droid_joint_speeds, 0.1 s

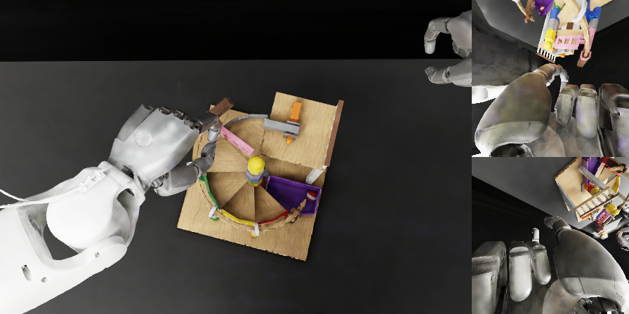R joints 101 -52 -16 70 -81 12 7, 583 -268 250, 2 26 -97, -100 6 0, 24, tips -48 -78 195, -45 -109 195, -26 -77 96, -8 -80 90, 10 -86 79. L joints 88 -65 -6 121 -92 -9 -22, 433 65 293, 23 -53 -81, 95 -4 30, 0, tips -40 91 186, -40 96 186, -25 79 99, -6 81 93, 14 87 84. Camera 260 33 1030, 20 0 -98, 2 -100 0

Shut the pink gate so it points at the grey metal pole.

[0.00, 0.00, 0.00, 0.00, 0.00, 0.00, 0.00, 0.73, 0.000, 0.000, 0.000, 0.000, 0.000, 0.000, 0.000, 0.000, 0.000, 0.000, 0.000, 0.000, 0.000, 0.000, 0.000, 0.02, -0.03, 0.01, 0.02, 0.01, 0.02, 0.00, 1.00, 0.000, 0.000, 0.000, 0.000, 0.000, 0.000, 0.000, 0.000, 0.000, 0.000, 0.000, 0.000, 0.000, 0.000, 0.000]
